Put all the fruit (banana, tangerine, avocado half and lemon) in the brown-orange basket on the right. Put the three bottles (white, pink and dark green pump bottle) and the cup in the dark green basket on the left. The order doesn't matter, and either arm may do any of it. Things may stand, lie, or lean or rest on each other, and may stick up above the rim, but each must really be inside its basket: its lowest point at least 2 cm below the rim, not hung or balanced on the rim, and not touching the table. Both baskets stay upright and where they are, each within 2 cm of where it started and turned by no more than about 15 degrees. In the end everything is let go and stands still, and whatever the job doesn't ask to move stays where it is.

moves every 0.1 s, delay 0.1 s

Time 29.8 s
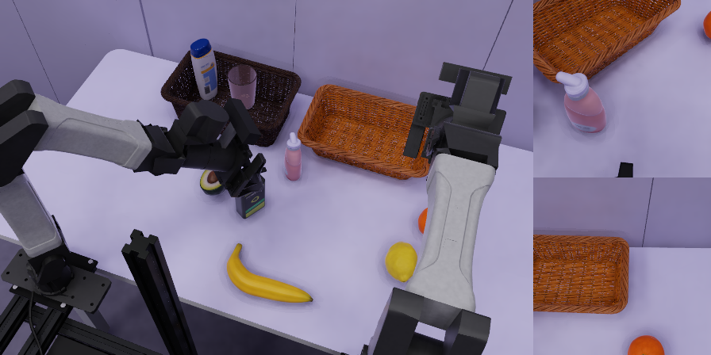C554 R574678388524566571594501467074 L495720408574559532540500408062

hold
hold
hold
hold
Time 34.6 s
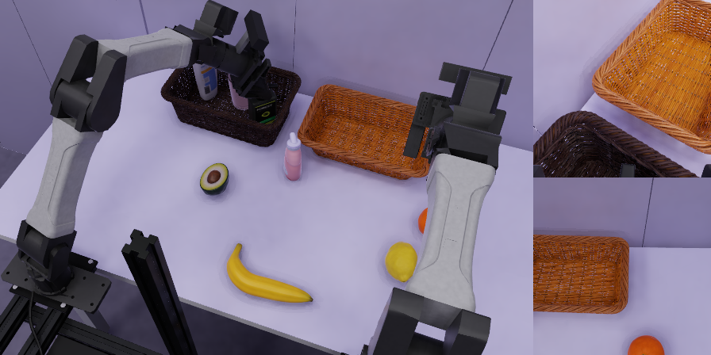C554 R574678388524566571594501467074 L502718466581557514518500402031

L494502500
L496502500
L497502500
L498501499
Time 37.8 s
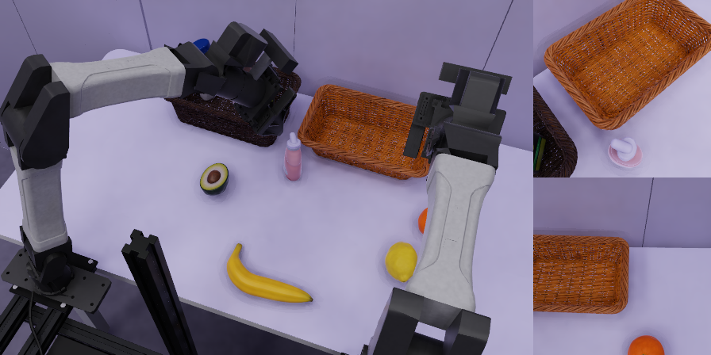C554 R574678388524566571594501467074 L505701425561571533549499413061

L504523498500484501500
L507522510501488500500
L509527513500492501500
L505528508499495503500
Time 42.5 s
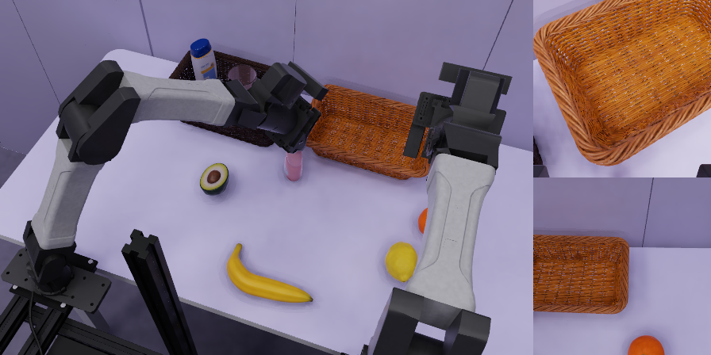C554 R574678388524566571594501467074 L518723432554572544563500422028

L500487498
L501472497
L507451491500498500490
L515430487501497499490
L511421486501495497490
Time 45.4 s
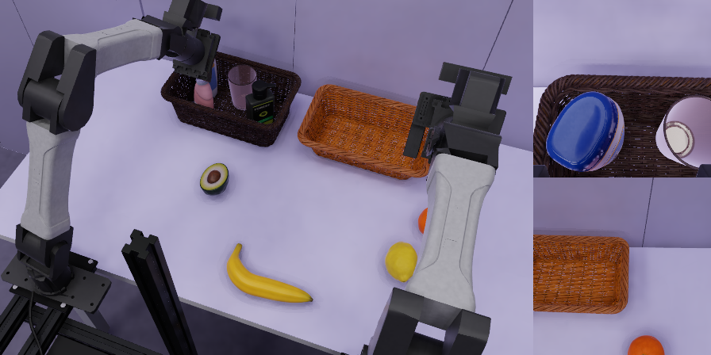C554 R574678388524566571594501467074 L465719477523576561594500465028

L503506502505498498490
L503502502504498498490
L503499502504498498490
L502499501503498499490
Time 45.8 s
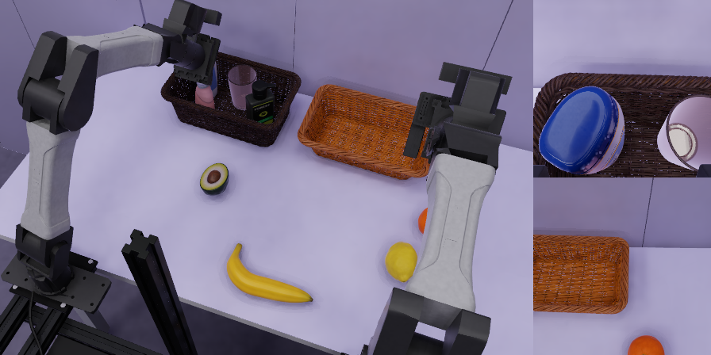C554 R574678388524566571594501467074 L465721478523574563594500465028

L502499500503498499490
L502499500502498499490
L502499500502498499490
hold
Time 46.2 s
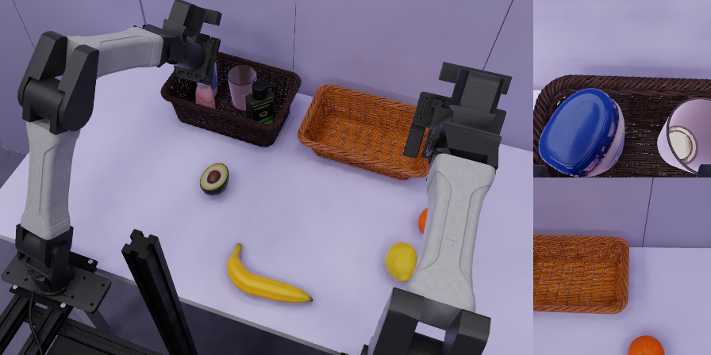C554 R574678388524566571594501467074 L465721478524573564594500465028

hold
L500499498
L499499497
L499499497
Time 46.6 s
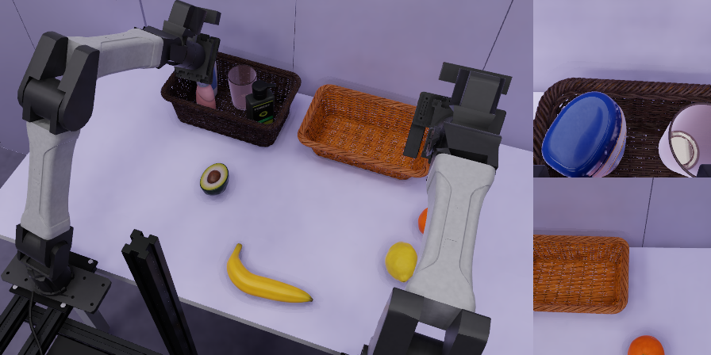C554 R574678388524566571594501467074 L465721479523572566594500467028

L499499497
L499499497
L499499497
R481508504 L499499497499500501529
R462515507499499501500 L499499498500500501529
R438526511497498502500 L499499498500500501528
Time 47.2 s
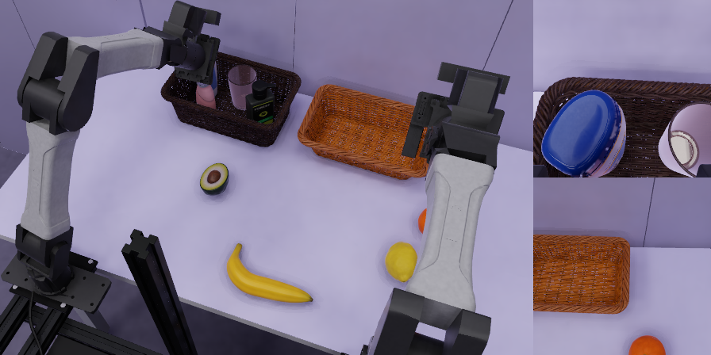C554 R571678388524566571595500468074 L465721478523572566595500467038

R429531512496499502500 L500498499500500500508
R428531514495502502500 L501496501
R430534516494504502500 L501495502
R431536518493505502500 L501482500
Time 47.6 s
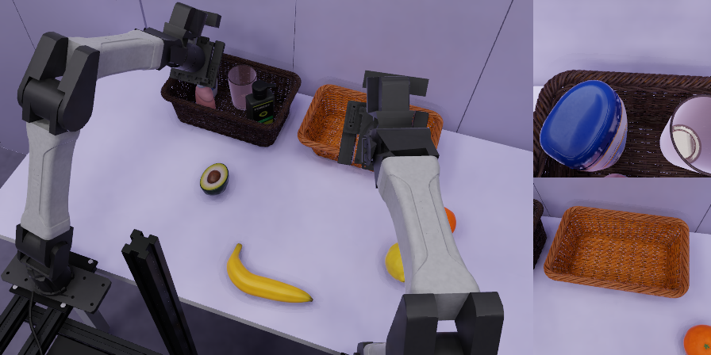C554 R545687392514571569598500479074 L465722477522573565595501467056

R431534518493505502500 L500468498
R429527520495504503500 L495453493
R427522521496503503500 L491441490
R425523520495502503500 L472441479502499499505
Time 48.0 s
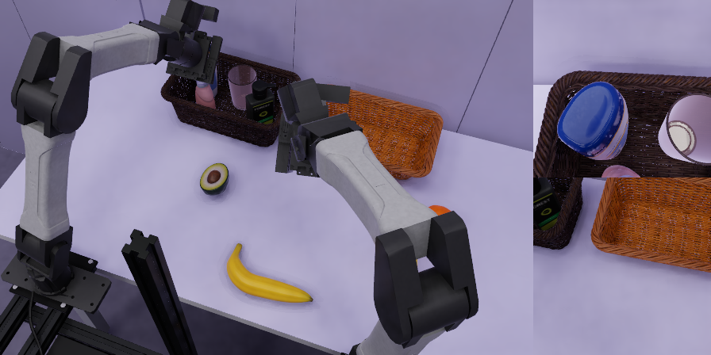C554 R520700396511579561599499483074 L464715475522574564595501467056

R425527517494502502500 L455449469501497499505
R425530515493501502500 L438463459499495500511
R425532514493501501500 L426478455496493502507
R432530513494502501500 L426487454495493502510
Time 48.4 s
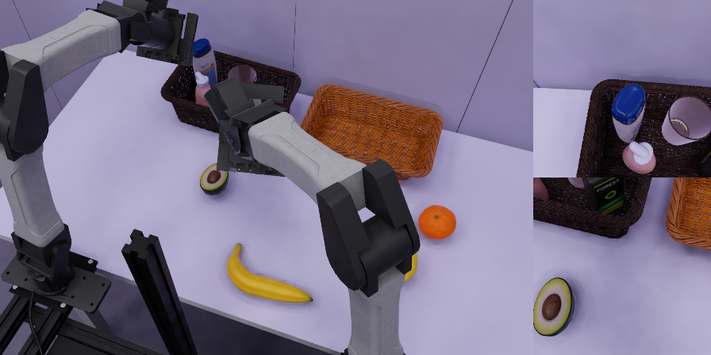C554 R493709403507583556599500487074 L451694465521569570596499472065

R438529512494502500500 L431488455495495502505
R459530512496503499500 L442490460495497502506
R477532514497503499500 L452491466496499501500
R495531513497503498500 L466497474495501501500
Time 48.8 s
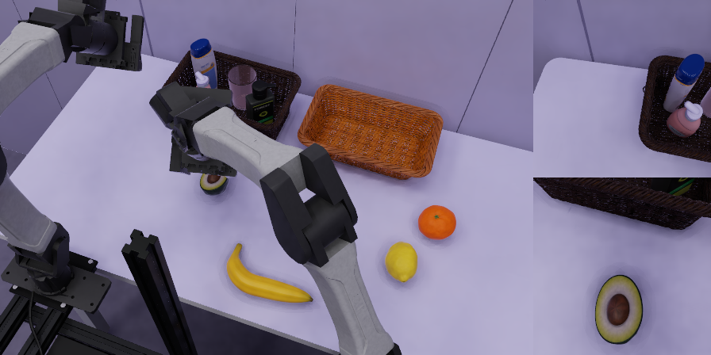C554 R472719408504585553599502489074 L428685452513569571598500482072

R502528514498503498500 L474504478494502501500
R502517513 L487509487494503501500
R502508511 L495512493495503501500
R499501510 L500511497495503500500
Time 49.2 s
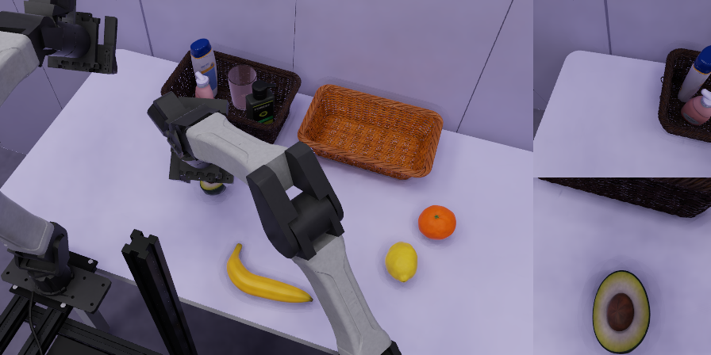C554 R472727409507587549599498488074 L419682446511570571599501484072

R498500509 L500510500496503500500
R498500508 L500508501497503500500
R498501508 L500508502498502500500
R499502507 L499507502
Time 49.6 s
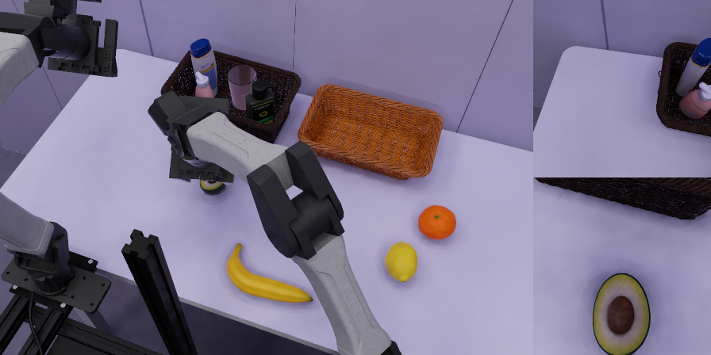C554 R472726410507586550599499488074 L419683445513571570598501482072

R500503505 L500507502
R502504502 L500506502
R502502500 L500504502
L500501502
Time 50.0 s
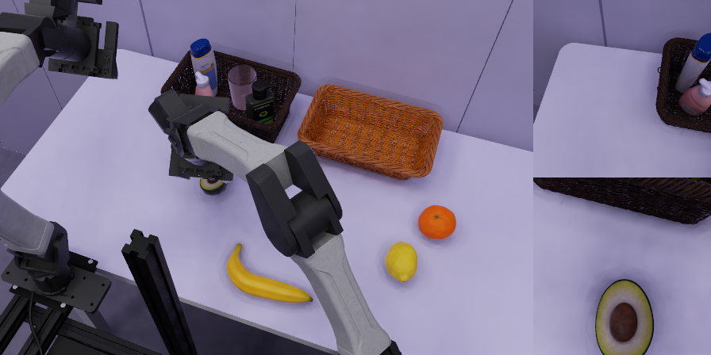C554 R471727412507586550599500487074 L419685445513572568598500481072

L500499502
L500498502
L500498502
L500498502
L500498502
L500498501
hold
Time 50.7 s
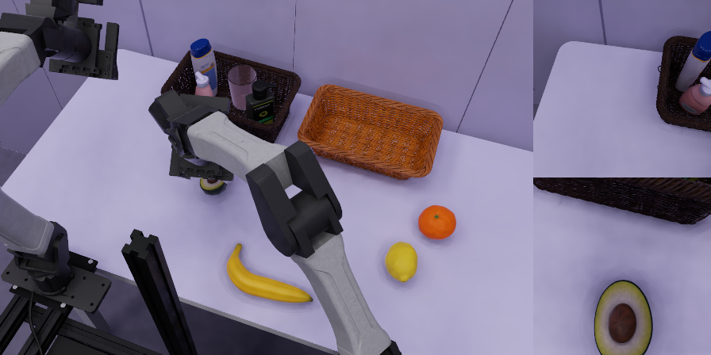C554 R472727412507586551599500487074 L419685445513572568598500481072

hold
R500508500
R500517500
R501529501
R502540500
R504544505
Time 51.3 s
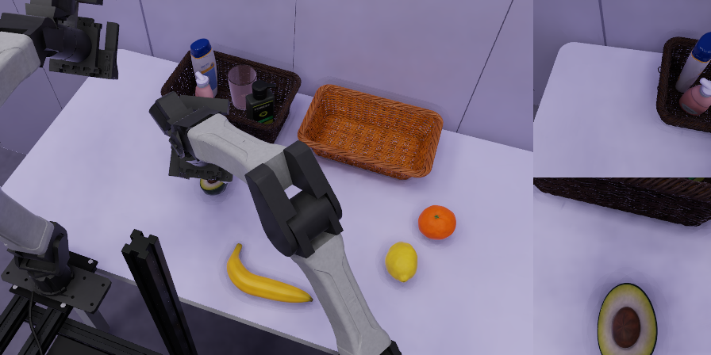C554 R471729412506585552599501487074 L419685446513572568598500481072

R505541512
R505529518
R505517521
R501506520
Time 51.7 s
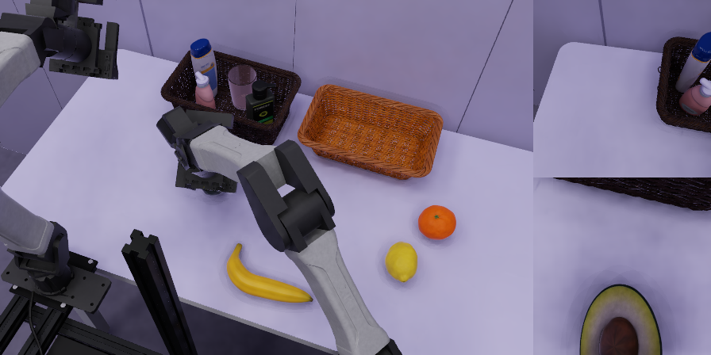C554 R473742415509586550599499484074 L419685446513572568598500481072

R497499518502498501500
R496499513501497501500
R497502508500497500500
R500506503498497500500
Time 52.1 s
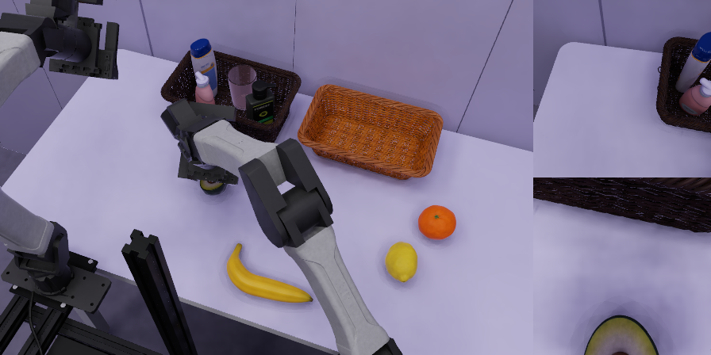C554 R473741421508585552599501484074 L419685446513572568598500481072

R501507500497497499500
R501506499498498499500
R500505499498497500500
R500504498498497500500
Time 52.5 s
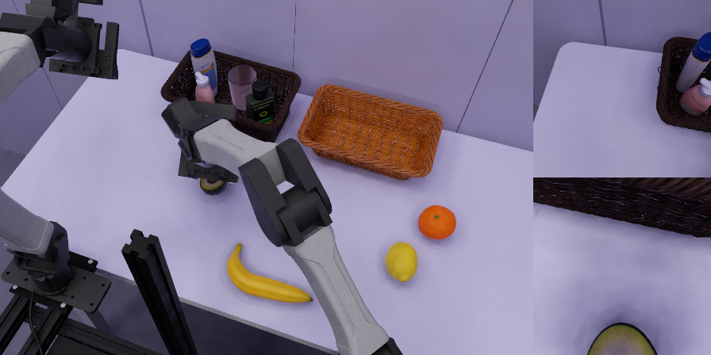C554 R473741422508585552599500484074 L419685446513572568598500481072

R500504498498498500500
R500504498
R500503498
R500502499
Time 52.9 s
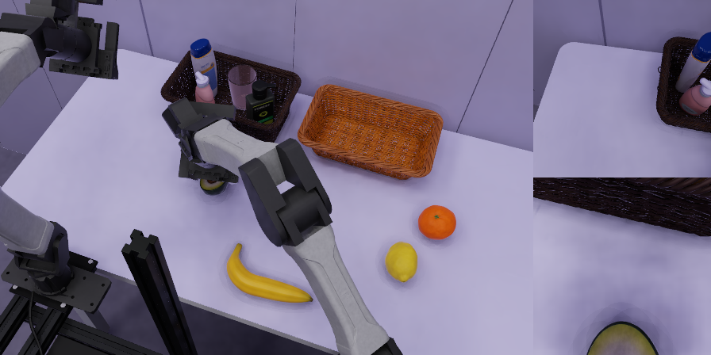C554 R473742422507585551599500486074 L419685446513572568598500481072

hold
hold
hold
R501500499500500500460
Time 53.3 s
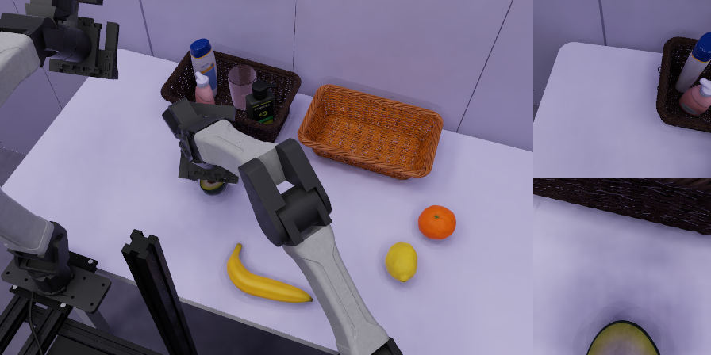C554 R473742421507586551599500486074 L419685446513572568598500481072

R500500499500500500460
R500500500500500500460
R501500499500500500460
R501500499500500500460
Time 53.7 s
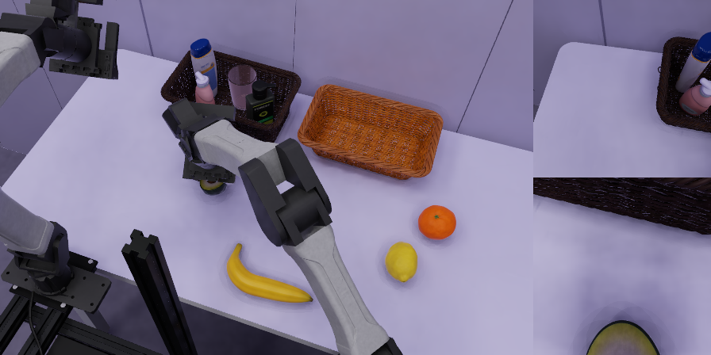C554 R473742421507586551599500486056 L419685446513572568598500481072

R500500499500500500460
R502486500
R504473500
R513450502500502500490
R521428505501503500490
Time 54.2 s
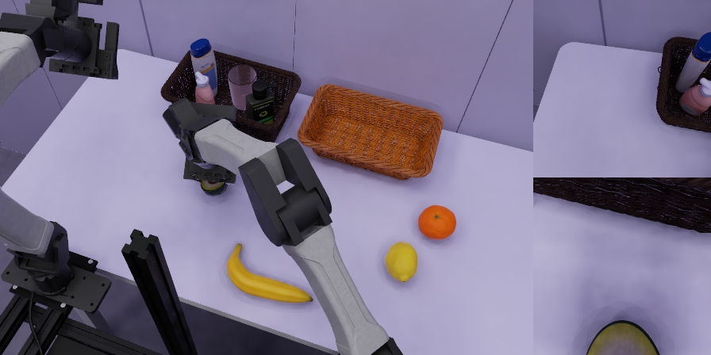C554 R474742421508587549599499486056 L419685446513572568598500481072

R534412510502505501490
R545404512504507502490
R559414513504508502490
R570430511502509501490
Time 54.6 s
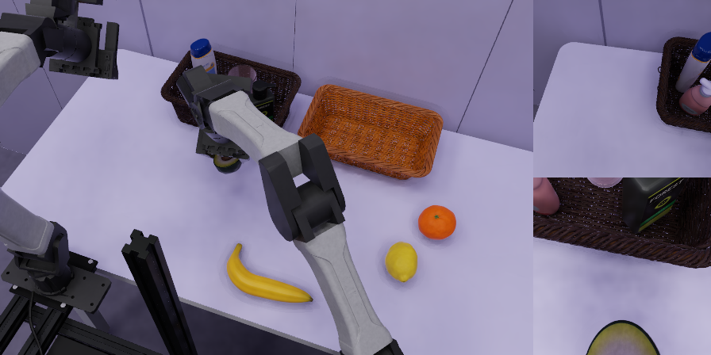C554 R484723425511586549598499479056 L419685446513572568598500481072

R577451510500510500490
R579464510499510499490
R578472510500509500490
R576474511501509500490
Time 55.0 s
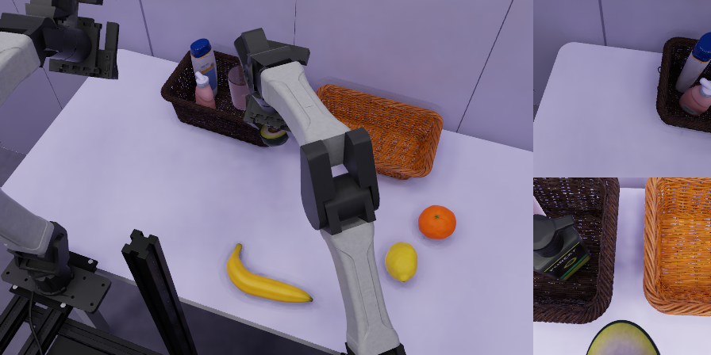C554 R510713431518587546594499466056 L419685446513572568598500481072

R573479513503509501490
R573486515504509501490
R570495517504508501490
R569504520505507500490
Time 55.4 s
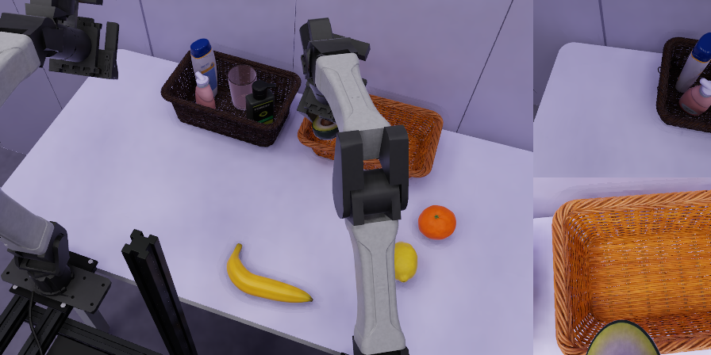C554 R536712435524588541588498453056 L419685446513572568598500481072

R566517522505507500490
R564530524504506500490
R553543522502505500490
R544549520502503500490
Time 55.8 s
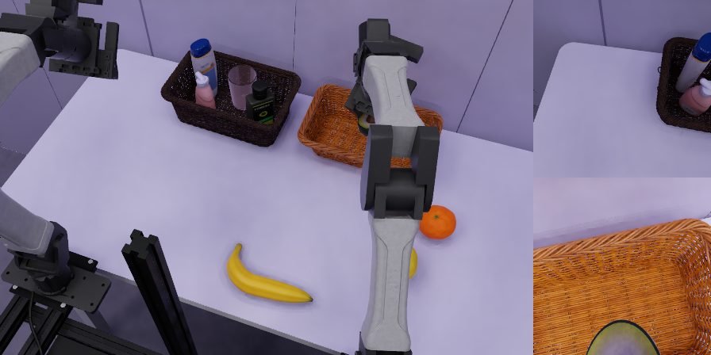C554 R560718439529587540583499444056 L419685446513572568598500481072

R526543518503501500490
R514537516505500500490
R504528513505499499490
R498524512505498499490
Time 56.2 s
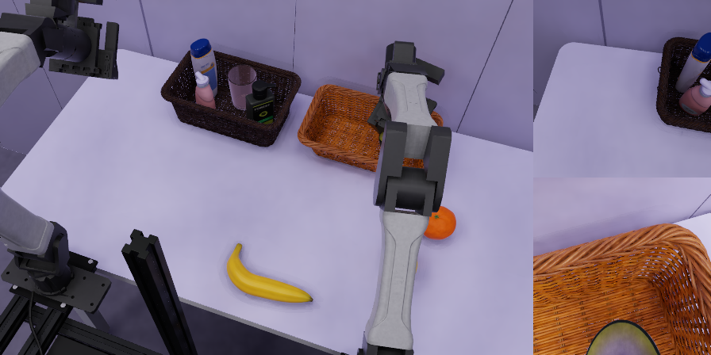C554 R572733441530588538580498440056 L419685446513572568598500481072

R498519511504498499490
R497516509503499500490
R497510507
R496507505
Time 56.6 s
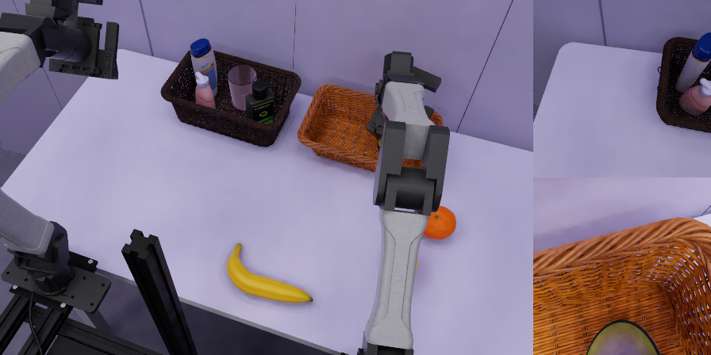C554 R572739443530587540580499440056 L419685446513572568598500481072

R496504504
R496504503
R496504502
R496504502
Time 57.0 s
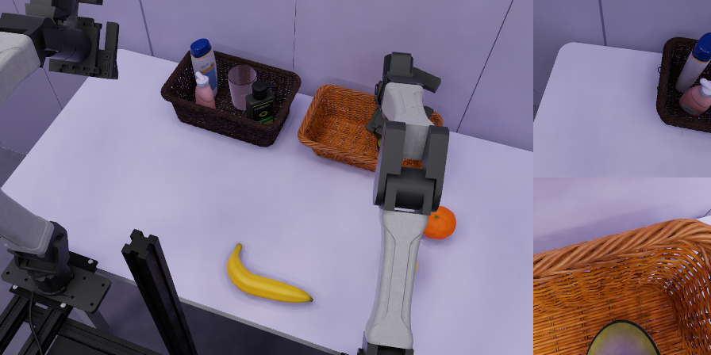C554 R572739443530586540580500440056 L419685446513572568598500481072

R497504501
R497504501
R497502501
R497501500
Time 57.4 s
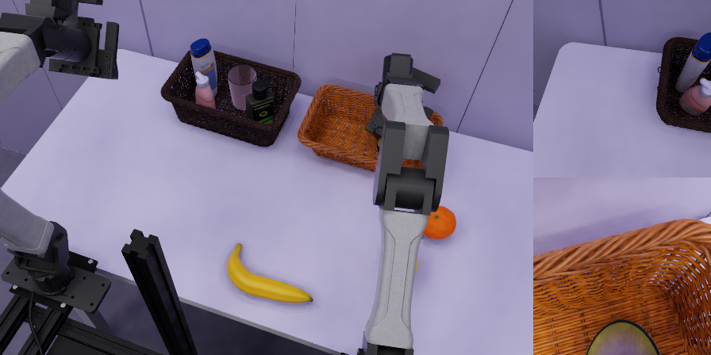C554 R572740444530586541580500440056 L419685446513572568598500481072

R497500500
R498499500
hold
hold
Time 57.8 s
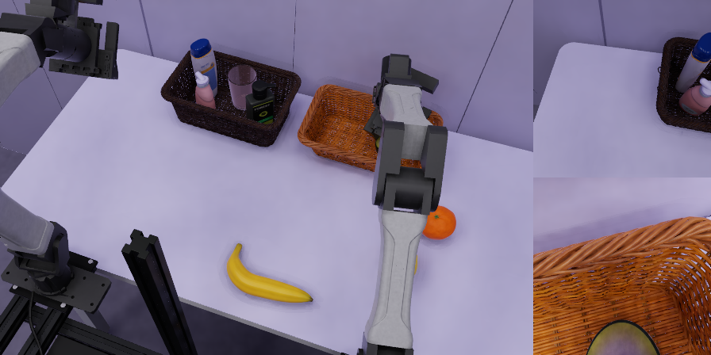C554 R571740444530586541581500441056 L419685446513572568598500481072

hold
hold
R500499499500500500518
R500499499500500500518
R500499499500500500517
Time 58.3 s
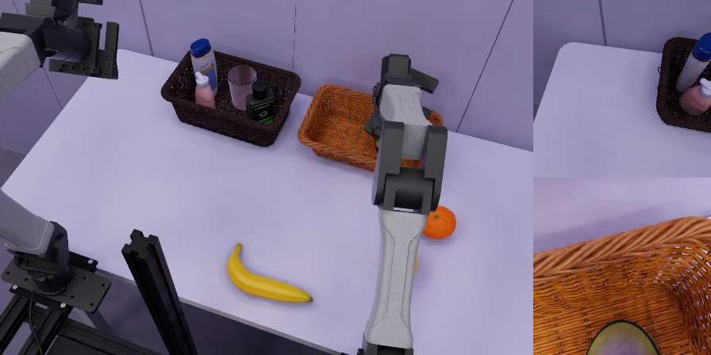C554 R571740444530586541581500441064 L419685446513572568598500481072

hold
R501496501
R501496502
R501496502
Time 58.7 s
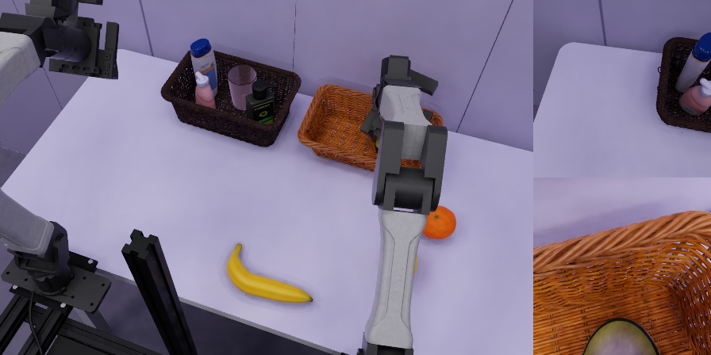C554 R571741443530586540581500441071 L419685446513572568598500481072

R500496502
R500482501
R500468501
R497452497
R494438495502499499500
R482437480502493500500
R472441467501487501500
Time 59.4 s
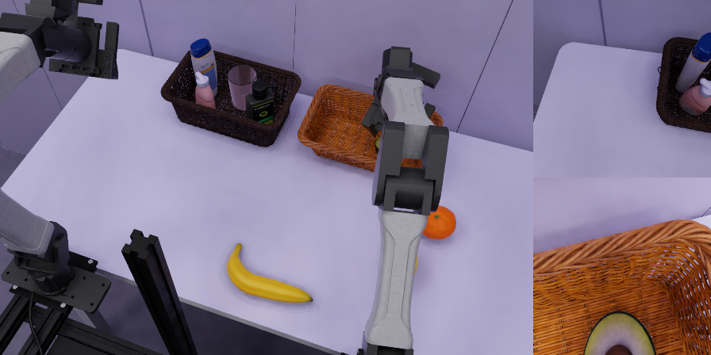C554 R570733442529587539581499441071 L419685446513572568598500481072

R458450449498476502500
R449460441495468502500
R444469437493459502500
R442472437493453501500
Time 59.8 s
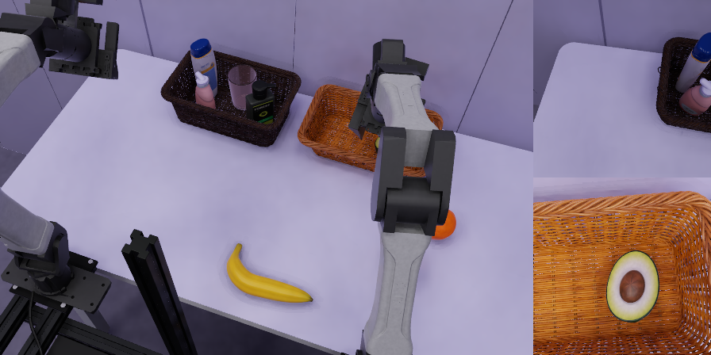C554 R558718426519589542592500460071 L419685446513572568598500481072

R442475433492448500500
R443478429490445499500
R443487427489443498500
R444495425489442497500
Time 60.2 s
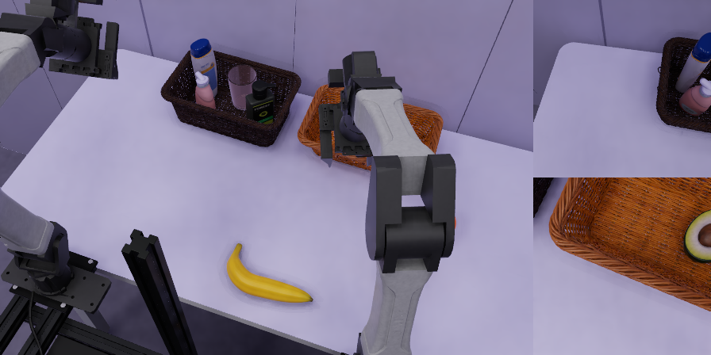C554 R539711406497592539600500509071 L419685446513572568598500481072

R445505422488443495496
R447511421489444494500
R448513423491448493500
R450513426493452493500
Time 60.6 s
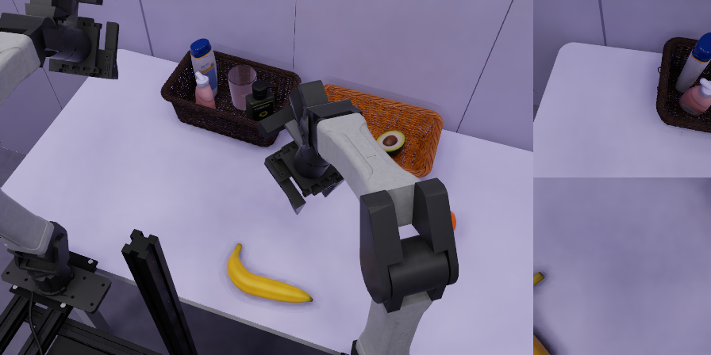C554 R520712383482596522578500563066 L419685446513572568598500481072

R455512434496461494500
R460512442497469495500
R472518461499481497500
R480523478501490498500
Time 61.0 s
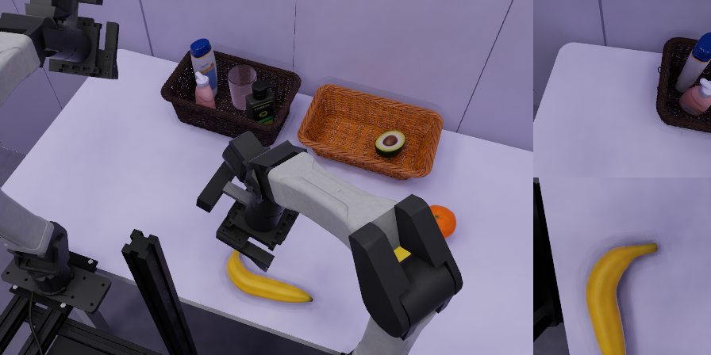C554 R503717361481598506543502590067 L419685446513572568598500481072

R489525495502497499500
R492525505503501500500
R494518509503502500500
R496512508503502500500
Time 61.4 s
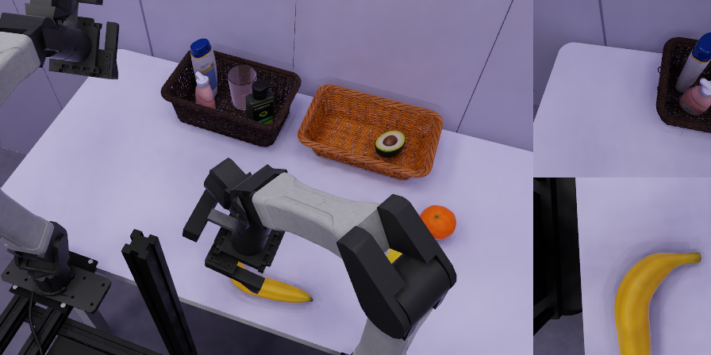C554 R500724356482598504537503593067 L419685446513572568598500481072

R498505506503502500500
R499503505
R501503503
R502503502
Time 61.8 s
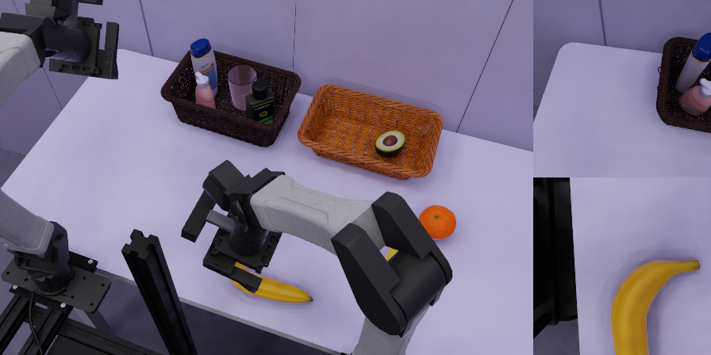C554 R498725357481598505537502593067 L419685446513572568598500481072

R502502502
R501502501
hold
hold
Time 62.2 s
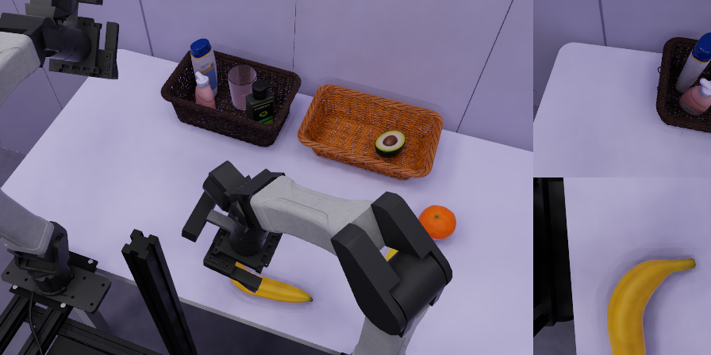C554 R499726358481598507538501592067 L419685446513572568598500481072

hold
hold
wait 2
R499508501
R497517503
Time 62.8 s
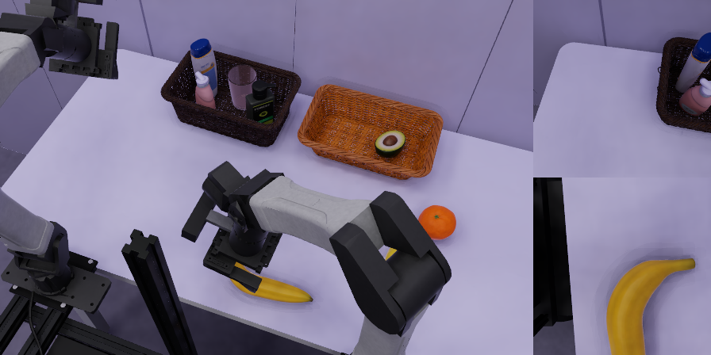C554 R499726358482598507538501592067 L419685446513572568598500481072

R494527504
R492531505
R490528507
R489524508502500503500
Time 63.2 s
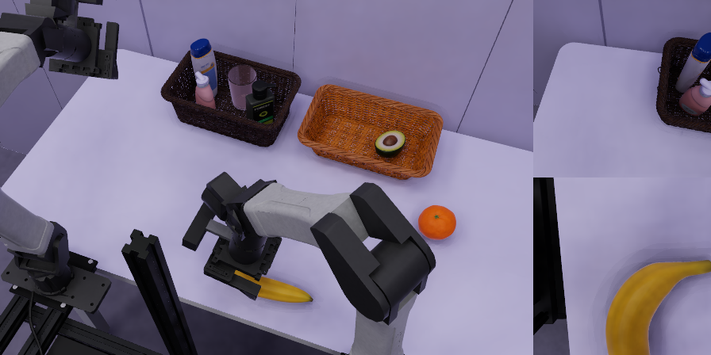C554 R499735357484599504538502592067 L419685446513572568598500481072

R489518509503500503500
R490515508503500503500
R491511506502500503500
R493509505
